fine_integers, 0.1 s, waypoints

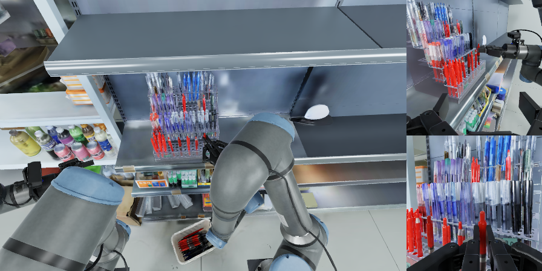R 481 -91 836, 87 49 10, 49 -87 1, 10. L 326 290 884, 41 -89 -18, -91 -42 0, 88. Camera -44 -58 1525, 62 -3 -78, -5 -100 -1
48090,-9078,83622,-18248,-4851,-20232,978,32636,28994,88396,16790,-10769,13987,8750

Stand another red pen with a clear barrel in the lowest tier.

48141,-9020,82214,-18114,-4882,-20223,0,32643,28991,88409,16782,-10754,14003,8759
